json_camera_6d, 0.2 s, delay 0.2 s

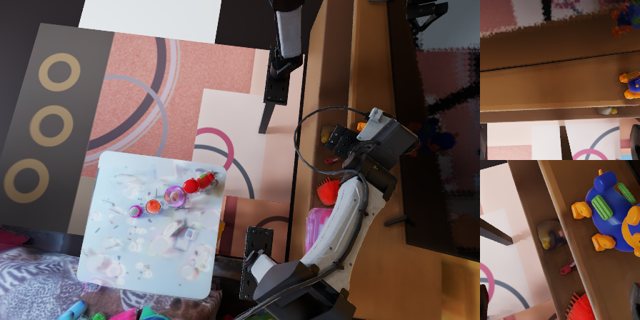R 307 -49 666, 29 -35 89, 90 43 -12, 98. L 408 -344 564, 45 24 86, -14 97 -19, 98. Camera 1091, 0 -17 -99
{"right": {"position": [0.307, -0.049, 0.666], "rotation": [0.336, -0.835, -0.436, 0.897, 0.425, -0.121], "gripper": 0.098}, "left": {"position": [0.408, -0.344, 0.564], "rotation": [0.880, 0.034, -0.473, -0.142, 0.971, -0.194], "gripper": 0.098}}

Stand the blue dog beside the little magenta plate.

{"right": {"position": [0.357, -0.040, 0.652], "rotation": [0.419, -0.750, -0.511, 0.835, 0.539, -0.107], "gripper": 0.098}, "left": {"position": [0.408, -0.344, 0.564], "rotation": [0.879, 0.034, -0.475, -0.142, 0.971, -0.193], "gripper": 0.098}}
